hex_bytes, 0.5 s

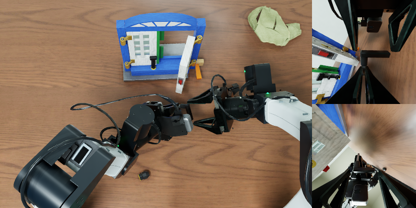R 104 816 275, -88 46 6, 28 63 -72, 61. L 52 832 295, 64 43 63, 28 64 -72, 5. Camera 901, 0 94 34, 100 0 0

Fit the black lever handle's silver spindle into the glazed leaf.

7F67EE84F80C8097DF52D800800800800800800FFF
